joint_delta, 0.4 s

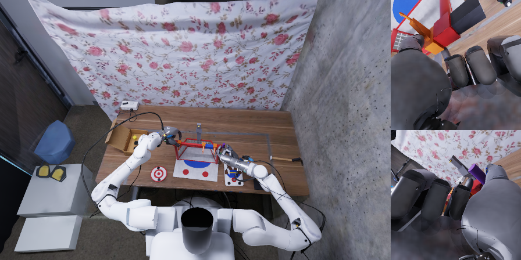R joints -87 -67 11 -128 -141 -2 -29, 488 -162 271, 99 17 1, 17 -99 1, 29, tips -40 -141 236, -39 -179 235, -13 -139 139, 5 -144 129, 24 -149 124. L joints 31 59 26 -129 20 24 -48, 522 123 252, -10 -25 -96, 99 -1 -10, 35, tips -58 145 226, -56 189 226, -25 148 130, -6 152 122, 13 163 111. Camera -184 -19 1426, 56 3 -82, 3 -100 -1

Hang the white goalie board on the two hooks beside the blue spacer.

R343565646449541543491504t500499500i500501500 L500542430507448444492503t500500500m500500500
